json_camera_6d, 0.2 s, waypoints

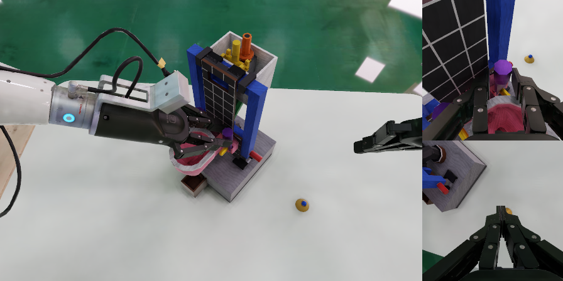R 275 12 474, -33 20 92, 94 18 30, 0. L 25 -9 515, 86 14 49, 13 87 -48, 28. Camera 651, -3 -49 -87
{"right": {"position": [0.275, 0.012, 0.474], "rotation": [0.102, -0.963, 0.248, 0.939, 0.175, 0.296], "gripper": 0.000}, "left": {"position": [0.025, -0.009, 0.515], "rotation": [0.489, -0.481, -0.728, 0.130, 0.865, -0.484], "gripper": 0.028}}

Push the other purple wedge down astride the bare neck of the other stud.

{"right": {"position": [0.275, 0.012, 0.475], "rotation": [0.105, -0.963, 0.248, 0.939, 0.178, 0.293], "gripper": 0.000}, "left": {"position": [0.015, -0.019, 0.497], "rotation": [0.489, -0.477, -0.730, 0.127, 0.867, -0.482], "gripper": 0.031}}
